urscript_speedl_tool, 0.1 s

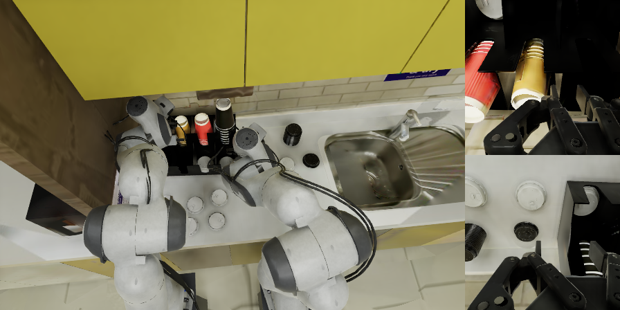R 24 1030 600, -1 92 40, -100 1 -5, 64. L -309 990 696, 0 92 39, -100 1 -2, 30. Camera 1250, -2 87 49, 100 2 0

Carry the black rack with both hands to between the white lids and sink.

speedl(in_tool([-0.016, 0.041, 0.064, 0.01, 0.03, 0.02]), a=5) # right
rq_move(68) # right
speedl(in_tool([-0.020, 0.007, 0.011, 0.00, 0.00, 0.00]), a=5) # left
rq_move(169) # left
